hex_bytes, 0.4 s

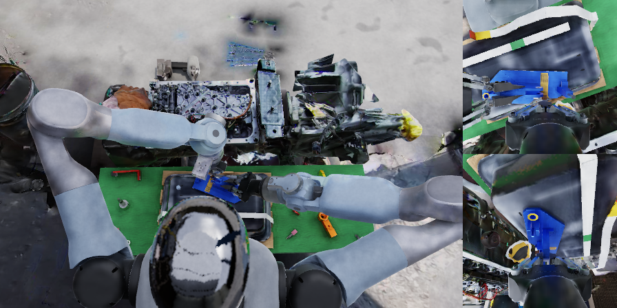R -11 1098 349, -72 64 28, -36 0 -93, 12. L -45 1118 393, 2 100 1, -94 1 35, 0. Camera 1726, 1 92 38, 100 -1 0

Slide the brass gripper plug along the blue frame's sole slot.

800800800800800800FFF7DC7F77E880A7D67F1FFF
